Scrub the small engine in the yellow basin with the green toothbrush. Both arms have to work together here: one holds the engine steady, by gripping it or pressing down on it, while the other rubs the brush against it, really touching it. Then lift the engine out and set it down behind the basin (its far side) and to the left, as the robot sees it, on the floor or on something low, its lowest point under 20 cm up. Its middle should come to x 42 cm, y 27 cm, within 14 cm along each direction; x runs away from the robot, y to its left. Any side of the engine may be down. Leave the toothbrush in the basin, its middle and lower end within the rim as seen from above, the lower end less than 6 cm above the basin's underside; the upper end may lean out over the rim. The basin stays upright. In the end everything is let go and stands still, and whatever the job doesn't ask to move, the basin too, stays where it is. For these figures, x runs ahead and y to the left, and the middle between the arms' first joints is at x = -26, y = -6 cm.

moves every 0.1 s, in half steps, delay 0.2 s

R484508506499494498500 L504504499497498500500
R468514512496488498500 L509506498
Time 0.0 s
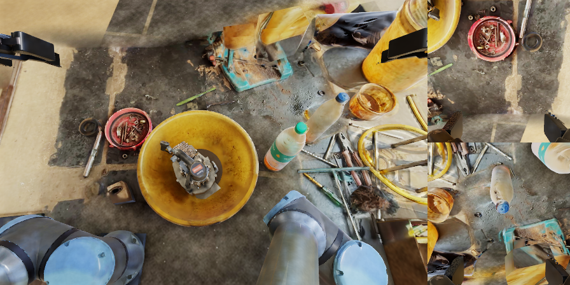C567 R590584327500587550400501498088 L413588328500588548400501500088

R429532525492476497485 L520514493493492498500
R404544533489466496485 L526518491490488498500
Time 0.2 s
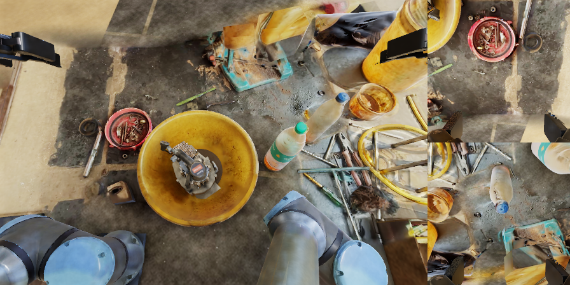C567 R590585327500587550400501498088 L413588328500588548400501500088

R379556541486458493473 L539530484483482496500
R378558542486458493487 L547534483482480497500
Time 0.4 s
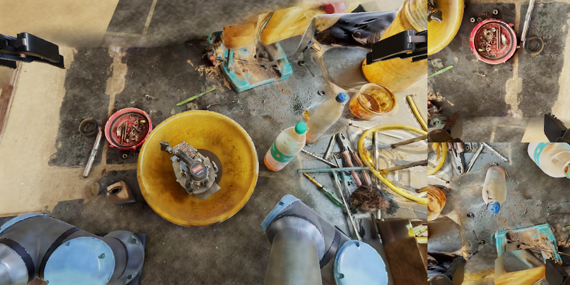C567 R582588330496588547401502488081 L415589327500589546400501497088

R375560545486458493476 L555540481478478496500
R375558545486456493487 L557542480478476496500
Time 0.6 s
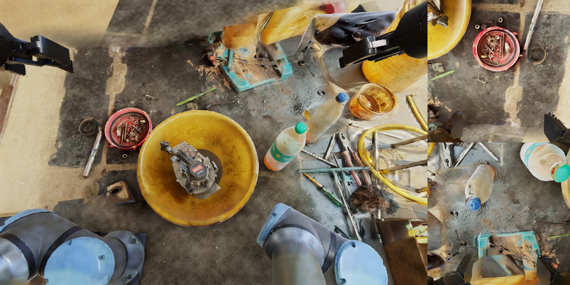C567 R571593334492590542403503475067 L419592325498591541400502491088

R375558545486456493476 L558542479476474494500
R375556545486456493487 L561544479478474496500
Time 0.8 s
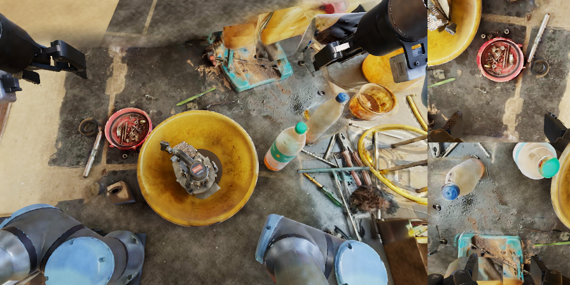C567 R559599338489592537408504462055 L424596324496594534401502483088

R375556545486456493478 L561542479478474493500
R375556545486456493489 L561544479478476493500
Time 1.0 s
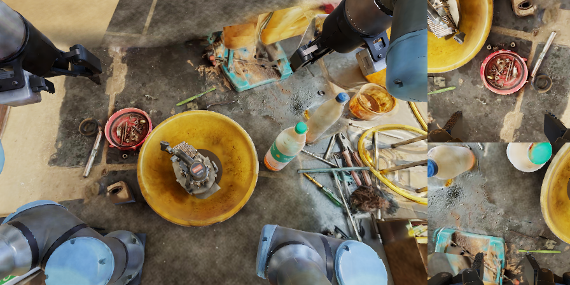C567 R548604342486594531414504449042 L429600322496596527403502475088

R375556545489456491487 L560542477478474490500
R375556545491456489500 L561544479478476493500
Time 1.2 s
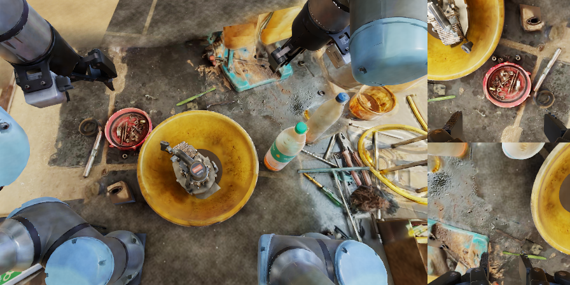C567 R536609346484596524422503437031 L435604320496598520406502467088

R375556545494456487500 L561544479478474490500
R375556545494456487500 L561546479478476490500
